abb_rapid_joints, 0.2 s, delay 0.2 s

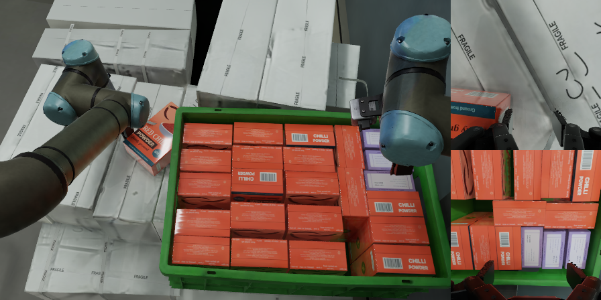R joints 86 -81 81 -92 -102 77, 570 -268 350, 4 -21 -98, 98 18 0, 87. L joints 89 -53 86 -120 -98 26, 668 398 36, -6 -12 -99, 44 89 -14, 51. Camera 113 -30 1061, 48 10 -87, 21 -98 0
T_ROB_R: MoveAbsJ [86.5,-81.5,80.8,-92.4,-102.0,76.6], vmax, fine, tool0;
T_ROB_R: g_MoveTo 87.4;
T_ROB_L: MoveAbsJ [89.1,-52.9,86.2,-120.1,-97.9,26.5], vmax, fine, tool0;
T_ROB_L: g_MoveTo 50.6;

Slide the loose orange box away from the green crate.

T_ROB_R: g_MoveTo 87.6;
T_ROB_L: MoveAbsJ [89.3,-55.7,91.7,-123.7,-98.2,20.3], vmax, fine, tool0;
T_ROB_L: g_MoveTo 50.4;
